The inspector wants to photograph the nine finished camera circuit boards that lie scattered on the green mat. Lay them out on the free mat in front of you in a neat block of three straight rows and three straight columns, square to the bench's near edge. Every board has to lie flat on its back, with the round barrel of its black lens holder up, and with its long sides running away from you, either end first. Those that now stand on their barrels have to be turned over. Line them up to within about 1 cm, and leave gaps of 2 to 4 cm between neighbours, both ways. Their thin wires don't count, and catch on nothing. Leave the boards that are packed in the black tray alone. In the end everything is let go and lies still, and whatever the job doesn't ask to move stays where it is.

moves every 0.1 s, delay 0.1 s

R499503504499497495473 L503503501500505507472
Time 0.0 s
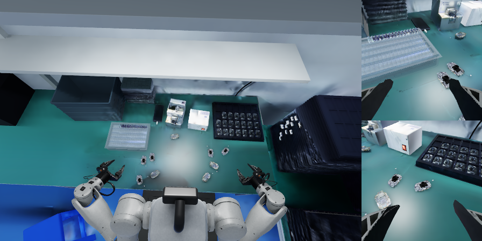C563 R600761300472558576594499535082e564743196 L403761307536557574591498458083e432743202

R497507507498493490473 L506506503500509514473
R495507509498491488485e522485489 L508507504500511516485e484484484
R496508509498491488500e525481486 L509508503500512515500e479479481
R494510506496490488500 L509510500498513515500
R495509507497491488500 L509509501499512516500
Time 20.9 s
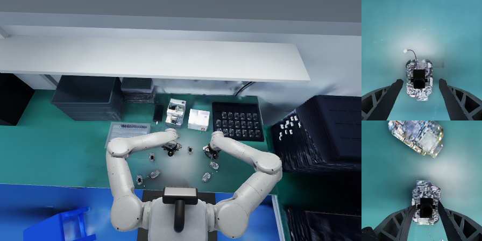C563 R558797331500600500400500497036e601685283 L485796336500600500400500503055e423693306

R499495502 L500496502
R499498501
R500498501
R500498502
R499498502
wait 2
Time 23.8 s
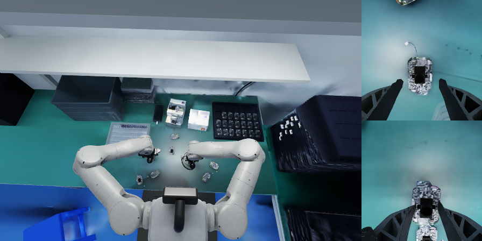C563 R519794314499600500400499504036e580678299 L449793324500600500402500481055e399677290

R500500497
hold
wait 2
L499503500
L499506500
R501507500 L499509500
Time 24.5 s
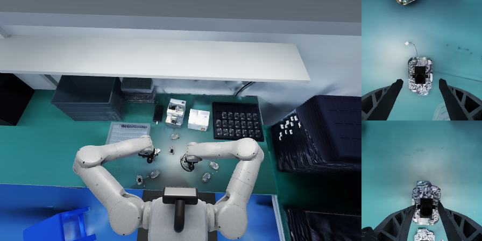C563 R519794312500600500400500504036e579678300 L449794324500600500402500481055e399677290

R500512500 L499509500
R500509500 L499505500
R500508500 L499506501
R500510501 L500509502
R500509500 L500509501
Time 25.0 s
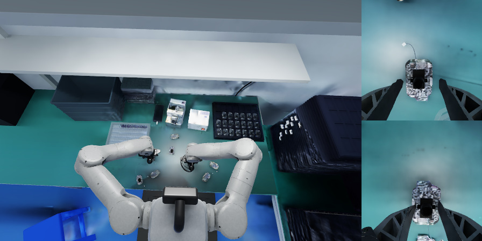C563 R519799312500600500400500504036e578680300 L449798324500600500402500481055e400679291

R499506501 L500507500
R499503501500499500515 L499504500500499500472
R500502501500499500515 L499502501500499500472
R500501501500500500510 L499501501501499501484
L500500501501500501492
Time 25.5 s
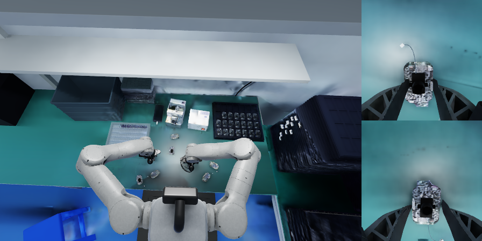C563 R519800312500600500400500503049e577681301 L449800324500600500402500481036e400680292

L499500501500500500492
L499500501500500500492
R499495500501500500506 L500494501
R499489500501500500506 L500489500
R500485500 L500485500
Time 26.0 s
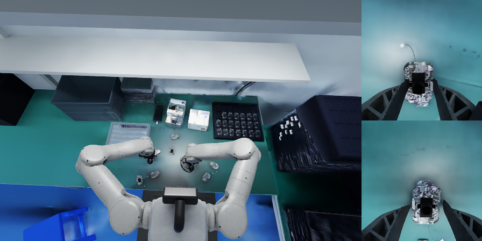C563 R519798312500600500400500503054e577680300 L448798324500600500402500480036e400679291

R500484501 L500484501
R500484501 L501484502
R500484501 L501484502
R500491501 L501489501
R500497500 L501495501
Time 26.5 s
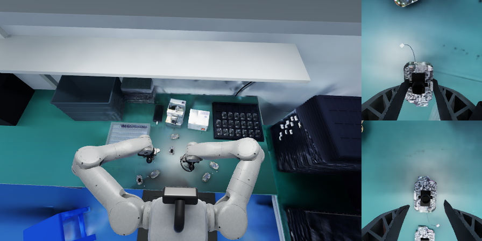C563 R519792312500600500400500503054e579676299 L448792324500600500402500480036e398676289

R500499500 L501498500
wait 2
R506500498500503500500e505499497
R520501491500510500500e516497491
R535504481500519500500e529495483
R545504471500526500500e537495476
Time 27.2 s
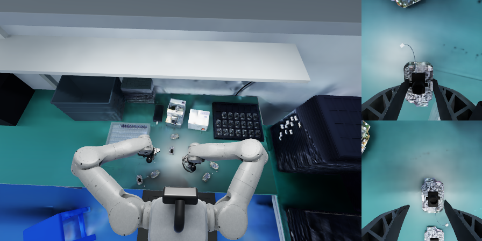C563 R524792310500600501401500514054e584675296 L448791324500600500402500480036e398676288

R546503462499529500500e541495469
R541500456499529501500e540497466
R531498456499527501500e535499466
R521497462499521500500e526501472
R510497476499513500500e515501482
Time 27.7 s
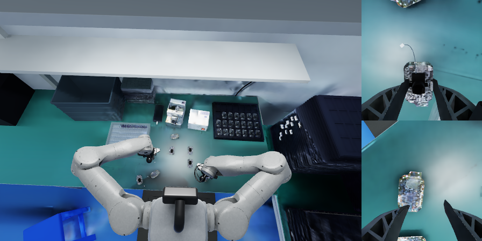C563 R544793291500600501421500561054e602674281 L448791324500600500402500480036e398676288

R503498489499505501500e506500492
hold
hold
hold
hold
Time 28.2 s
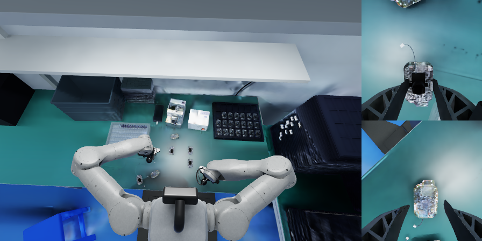C563 R546792287500600500426500567054e605674277 L448791324500600500402500480036e399676289

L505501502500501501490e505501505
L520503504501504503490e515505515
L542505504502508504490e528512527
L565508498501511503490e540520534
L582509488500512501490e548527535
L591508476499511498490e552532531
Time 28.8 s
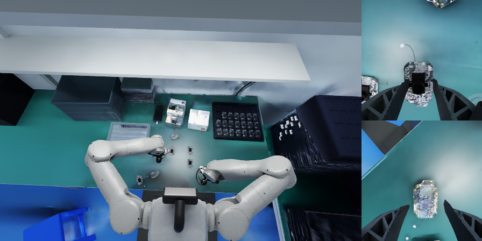C563 R546792287500600500426500567055e605674277 L472792324495600503400495493036e412682300

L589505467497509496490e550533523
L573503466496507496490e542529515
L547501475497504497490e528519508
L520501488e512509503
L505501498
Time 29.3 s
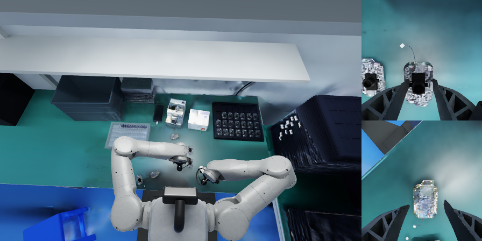C563 R546792287500600500426500567055e605674277 L501793312500600500400500503036e430693308

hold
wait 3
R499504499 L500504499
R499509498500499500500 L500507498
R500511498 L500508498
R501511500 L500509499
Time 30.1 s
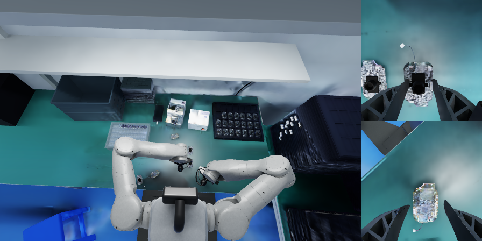C563 R545794286499600500425500566055e605675278 L501795312500600500400500503036e430695308

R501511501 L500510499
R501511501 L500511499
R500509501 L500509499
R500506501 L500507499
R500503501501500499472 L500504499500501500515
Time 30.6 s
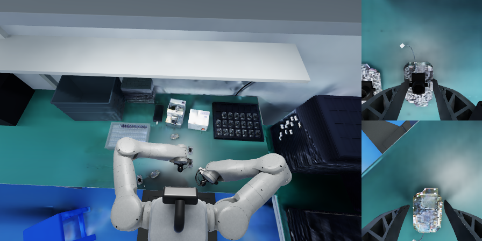C563 R545799285500600499425500566055e603678281 L502799311500600500400500503036e431697307

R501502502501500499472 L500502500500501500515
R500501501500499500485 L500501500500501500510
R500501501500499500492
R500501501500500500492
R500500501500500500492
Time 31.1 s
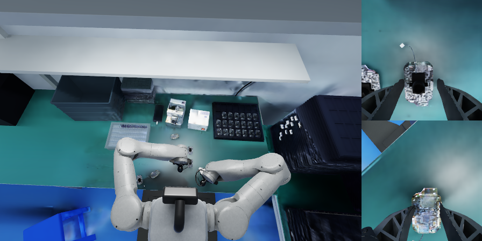C563 R545799286500600500425500566036e603678281 L501799311500600500400500504049e432697308

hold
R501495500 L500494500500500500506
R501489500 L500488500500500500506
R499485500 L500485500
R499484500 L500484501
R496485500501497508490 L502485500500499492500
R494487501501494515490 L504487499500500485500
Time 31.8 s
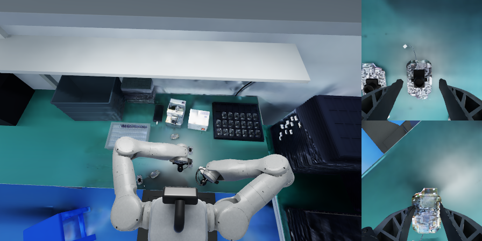C563 R545794286498600500424498565036e605675277 L502794311502600500400502504055e429695307

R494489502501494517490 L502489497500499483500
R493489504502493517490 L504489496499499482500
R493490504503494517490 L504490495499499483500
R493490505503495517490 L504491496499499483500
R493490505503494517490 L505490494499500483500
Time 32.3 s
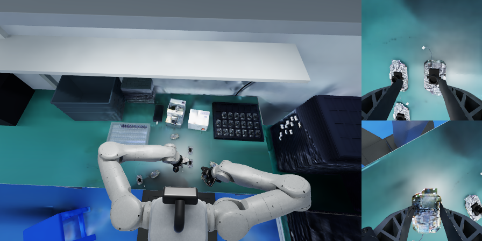C563 R540788287464593501421469553036e616677254 L506788309537593498407537505055e411695299

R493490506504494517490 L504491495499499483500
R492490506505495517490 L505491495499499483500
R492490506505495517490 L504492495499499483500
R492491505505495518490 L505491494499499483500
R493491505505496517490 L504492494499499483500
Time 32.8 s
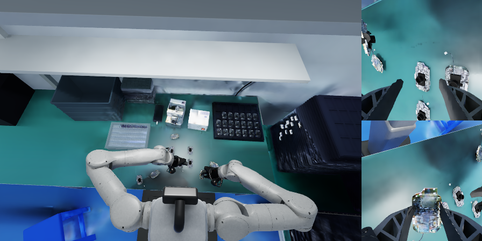C563 R536783289438578502429442540036e620684241 L510783307562578497422562504055e400697290

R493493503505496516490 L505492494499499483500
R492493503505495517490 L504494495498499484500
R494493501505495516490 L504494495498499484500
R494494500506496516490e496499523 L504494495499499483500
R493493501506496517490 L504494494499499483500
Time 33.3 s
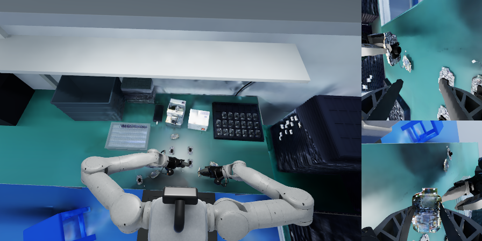C563 R531777291416554504449418526036e619683247 L514777304584554496446584503055e395701283

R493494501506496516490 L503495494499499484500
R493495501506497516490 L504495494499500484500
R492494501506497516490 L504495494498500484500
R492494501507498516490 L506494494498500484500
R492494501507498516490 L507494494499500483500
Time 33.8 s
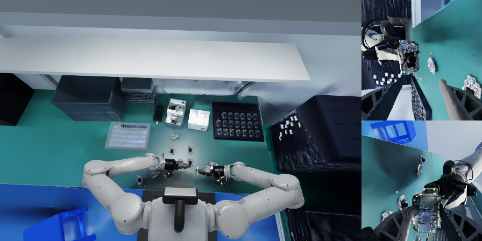C563 R527772293403524505477403511036e615687261 L517772301597524496476597501055e395707280

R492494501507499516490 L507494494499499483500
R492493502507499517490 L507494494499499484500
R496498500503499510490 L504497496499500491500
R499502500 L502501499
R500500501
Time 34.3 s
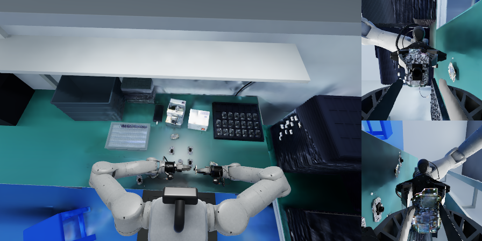C563 R524769294400500504500400500036e610696270 L520769299600501496499600500055e400715281

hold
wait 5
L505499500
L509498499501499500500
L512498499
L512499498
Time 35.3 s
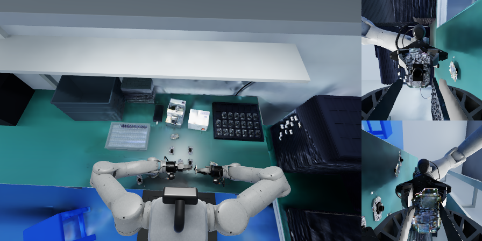C563 R524769294400500504500400500036e610696270 L522769299600501497499600500055e401716281

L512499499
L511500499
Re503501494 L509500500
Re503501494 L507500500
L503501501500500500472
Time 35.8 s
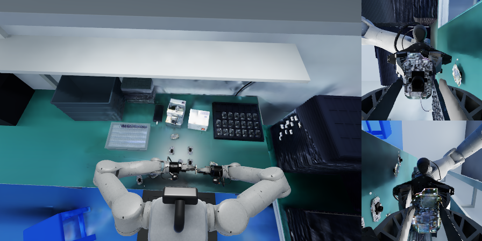C563 R524769294400499504501400500036e610697269 L527768298600500496500600500055e403717283

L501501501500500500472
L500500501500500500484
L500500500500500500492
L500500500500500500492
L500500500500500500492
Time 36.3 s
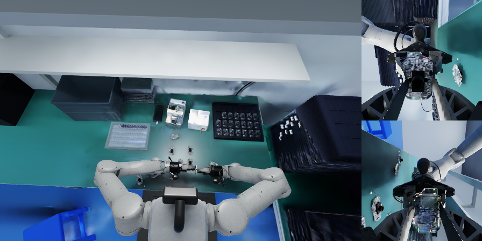C563 R524769294400499504501400500036e610697269 L528768299600500496500600500036e404718283

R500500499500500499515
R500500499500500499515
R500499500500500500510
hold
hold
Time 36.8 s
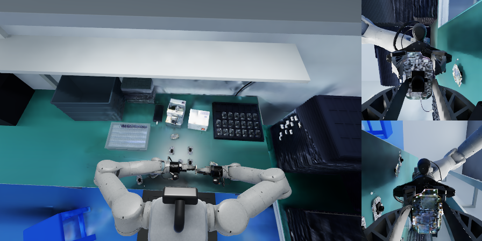C563 R524769294400500504500400500049e611696268 L528768299600500496500600500036e403717283

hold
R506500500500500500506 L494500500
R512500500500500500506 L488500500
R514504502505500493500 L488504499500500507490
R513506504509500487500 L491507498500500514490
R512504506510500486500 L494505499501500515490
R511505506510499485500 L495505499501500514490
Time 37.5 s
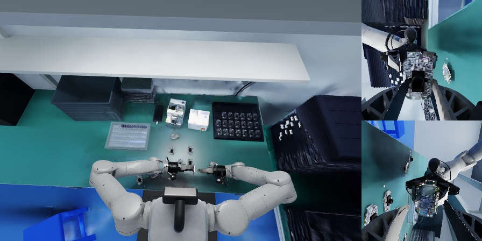C563 R530771294401512504487401493055e613692263 L524771298599513496487599500036e400713282

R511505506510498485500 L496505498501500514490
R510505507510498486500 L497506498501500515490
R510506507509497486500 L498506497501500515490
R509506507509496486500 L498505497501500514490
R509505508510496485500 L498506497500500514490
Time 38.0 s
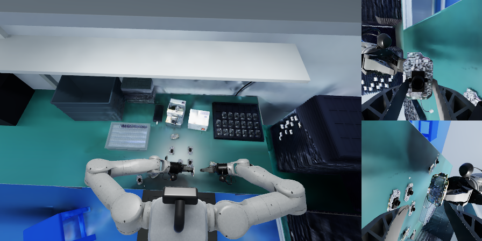C563 R536776297408540503461411476055e617686253 L522775297592540496460592502036e397707283

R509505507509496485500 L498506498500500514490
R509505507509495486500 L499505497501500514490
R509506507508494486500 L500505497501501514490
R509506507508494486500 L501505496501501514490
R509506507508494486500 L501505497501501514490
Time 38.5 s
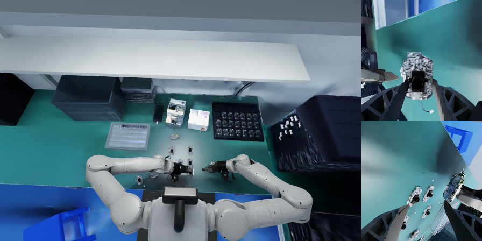C563 R542781299423564502441430459055e619684247 L520781295577564497436577501036e399703287

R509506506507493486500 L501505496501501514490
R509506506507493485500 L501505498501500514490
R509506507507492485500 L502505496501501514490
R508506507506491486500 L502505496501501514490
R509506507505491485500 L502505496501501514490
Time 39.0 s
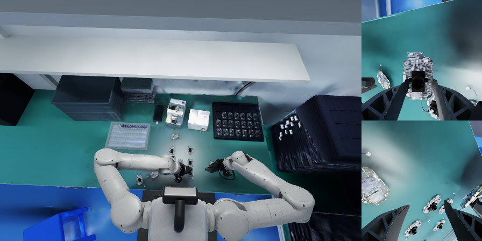C563 R547785302443582502431454444055e619682248 L519785294556583498418556502036e408702295

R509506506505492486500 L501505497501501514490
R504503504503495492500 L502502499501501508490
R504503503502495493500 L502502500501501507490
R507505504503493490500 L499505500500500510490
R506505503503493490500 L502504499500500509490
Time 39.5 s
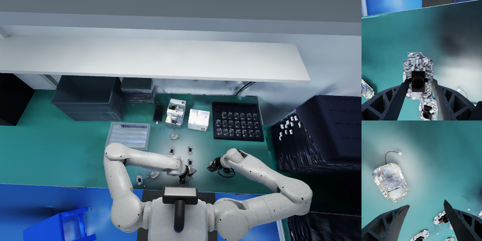C563 R552788304461592502431472433055e617679255 L519788292538592498408538503036e419701302

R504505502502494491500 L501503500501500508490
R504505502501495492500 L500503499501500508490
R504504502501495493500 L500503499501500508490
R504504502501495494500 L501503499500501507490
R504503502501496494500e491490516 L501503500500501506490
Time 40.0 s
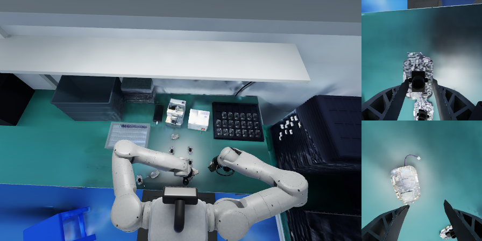C563 R555790306476597501435485426055e614676262 L518790291524597499403524503036e429701306

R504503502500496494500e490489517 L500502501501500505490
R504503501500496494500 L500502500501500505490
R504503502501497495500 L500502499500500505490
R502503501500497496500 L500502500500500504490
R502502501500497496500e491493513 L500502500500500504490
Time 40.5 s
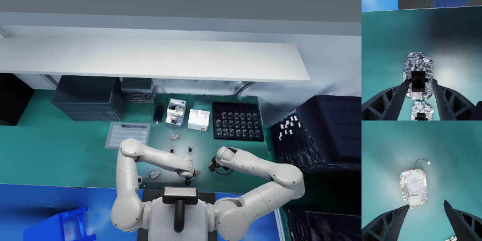C563 R557792307486599500439492421055e610672269 L519791291514599499401514504036e436701308

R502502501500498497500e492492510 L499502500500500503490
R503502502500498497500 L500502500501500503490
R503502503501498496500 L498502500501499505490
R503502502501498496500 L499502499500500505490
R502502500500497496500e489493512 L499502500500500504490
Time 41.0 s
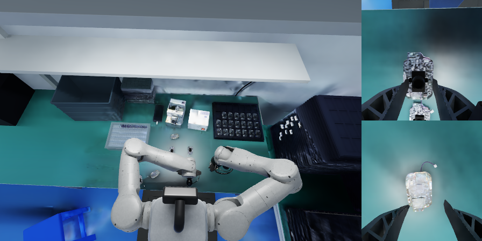C563 R559793308492600501442496419055e607670273 L518792290508600499400508503036e440701308

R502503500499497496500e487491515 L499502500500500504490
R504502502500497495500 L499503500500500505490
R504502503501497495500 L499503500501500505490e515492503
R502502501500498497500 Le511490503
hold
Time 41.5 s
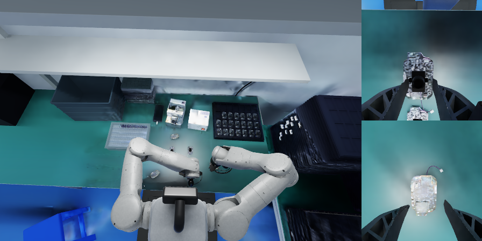C563 R560794308500600500446500416055e603668278 L518793290500600499400500503036e446700309

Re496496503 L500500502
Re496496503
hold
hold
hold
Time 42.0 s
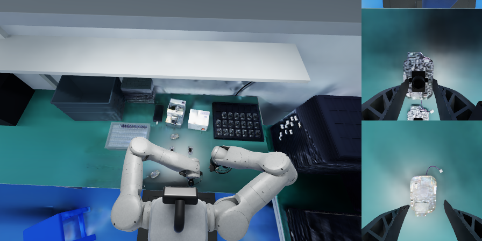C563 R560794308500600500446500416055e601667280 L518793290500600500400500503036e447699309

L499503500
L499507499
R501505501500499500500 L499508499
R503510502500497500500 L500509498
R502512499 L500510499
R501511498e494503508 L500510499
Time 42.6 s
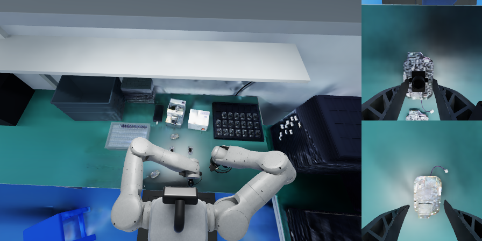C563 R561797309500600500448500414055e600668281 L518797290500600500400500503036e447701309

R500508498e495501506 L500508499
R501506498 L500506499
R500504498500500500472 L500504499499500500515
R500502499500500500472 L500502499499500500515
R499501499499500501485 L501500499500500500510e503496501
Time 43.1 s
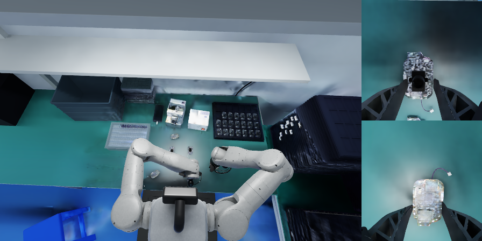C563 R561799309501600501449501414040e599669283 L518800290500600500400500503044e448702309

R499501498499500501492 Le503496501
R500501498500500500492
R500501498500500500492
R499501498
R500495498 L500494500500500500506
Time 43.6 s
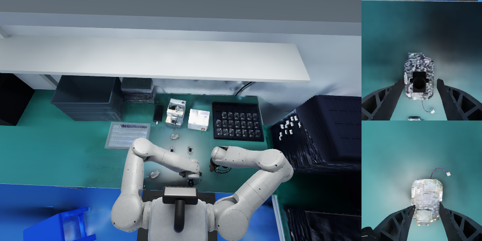C563 R561799309500600501448501414036e599668283 L518800290500600500400500503049e448701309

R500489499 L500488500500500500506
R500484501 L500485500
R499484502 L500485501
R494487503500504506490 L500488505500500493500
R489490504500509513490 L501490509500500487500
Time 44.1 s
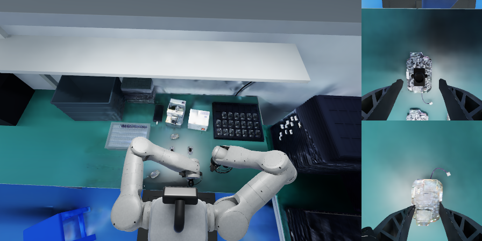C563 R560794309498600500448499415036e601666280 L518794290502600500400502504055e446699309

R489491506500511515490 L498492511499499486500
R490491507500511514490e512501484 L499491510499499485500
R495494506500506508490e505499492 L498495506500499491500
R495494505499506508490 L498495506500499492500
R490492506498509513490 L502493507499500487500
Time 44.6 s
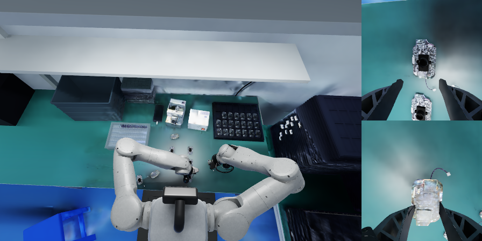C563 R555790310476597500437485424036e607666272 L519790294524597499403524503055e429697307

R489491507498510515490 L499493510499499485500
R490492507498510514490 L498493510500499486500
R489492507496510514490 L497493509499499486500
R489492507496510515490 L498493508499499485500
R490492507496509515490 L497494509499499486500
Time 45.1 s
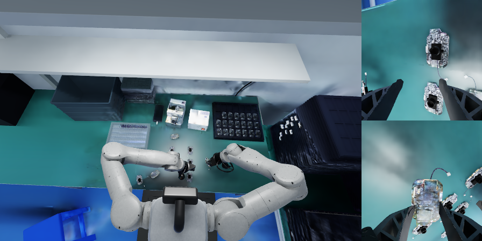C563 R548786313448586502432460438036e611671267 L520786300552585498415552503055e414698300

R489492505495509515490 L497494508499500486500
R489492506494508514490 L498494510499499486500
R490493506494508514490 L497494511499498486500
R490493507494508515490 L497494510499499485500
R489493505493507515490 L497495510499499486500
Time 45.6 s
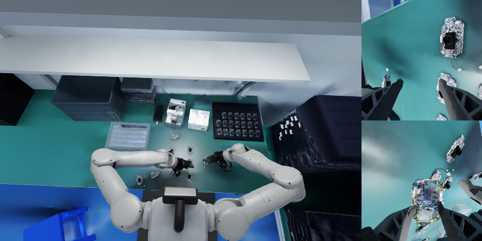C563 R542782315428570503438438452036e612676266 L521781303572570497431572503055e404700293

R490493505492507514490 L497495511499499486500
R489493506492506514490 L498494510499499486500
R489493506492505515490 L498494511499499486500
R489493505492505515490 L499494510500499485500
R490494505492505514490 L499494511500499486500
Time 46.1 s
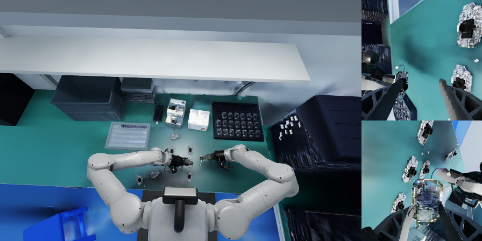C563 R535777317412547503454417469036e610683271 L521777308588547496453588502055e400703288

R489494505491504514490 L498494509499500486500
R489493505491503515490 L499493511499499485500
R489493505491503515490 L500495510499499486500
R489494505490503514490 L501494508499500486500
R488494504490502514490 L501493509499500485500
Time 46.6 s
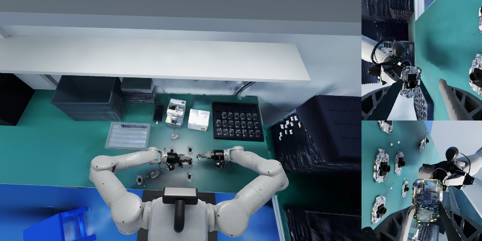C563 R530772320402521504479403486036e606691277 L520773313598521496479598501055e401709287

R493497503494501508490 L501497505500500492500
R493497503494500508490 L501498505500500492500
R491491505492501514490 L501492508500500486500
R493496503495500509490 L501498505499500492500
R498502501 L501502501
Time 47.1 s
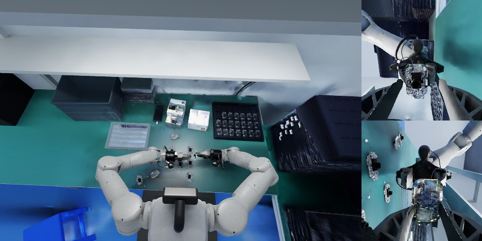C563 R525769321400501504499400499036e601700281 L520770317600501496499600500055e406715287

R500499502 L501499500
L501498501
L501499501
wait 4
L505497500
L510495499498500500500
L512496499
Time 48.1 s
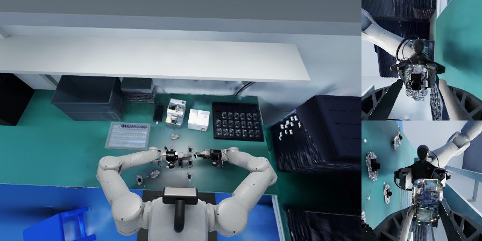C563 R525769321400500504500400500036e600701282 L521769317600501496499600499055e407715288

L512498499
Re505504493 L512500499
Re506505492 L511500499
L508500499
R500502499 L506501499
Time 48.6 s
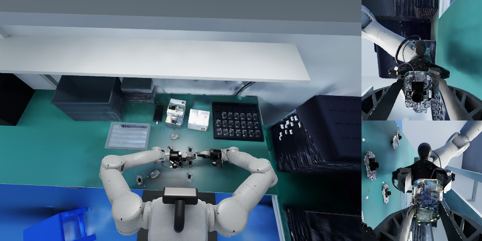C563 R525769322400499504501400500036e601702280 L527768316600500496500600498055e409716289

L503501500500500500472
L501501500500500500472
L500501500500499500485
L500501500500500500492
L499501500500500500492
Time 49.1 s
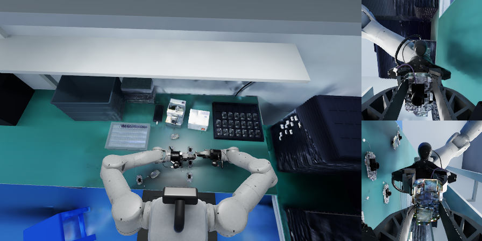C563 R525769321400499504501400500036e601702280 L528768316600500496500600498036e410717290

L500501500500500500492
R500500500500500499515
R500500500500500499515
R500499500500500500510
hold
